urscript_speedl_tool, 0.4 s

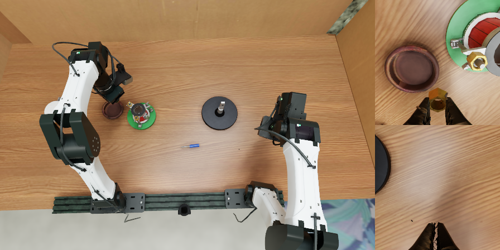R 278 733 228, 9 95 31, 95 1 -30, 0. L -290 780 370, 2 100 -3, 77 -3 -63, 15. Camera 907, -1 95 32, 100 1 0

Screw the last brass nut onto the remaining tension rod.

speedl(in_tool([0.000, 0.000, 0.000, 0.00, 0.00, 0.00]), a=5) # right
rq_move(255) # right
speedl(in_tool([0.030, 0.069, 0.003, -0.03, 0.03, -1.16]), a=5) # left
rq_move(255) # left
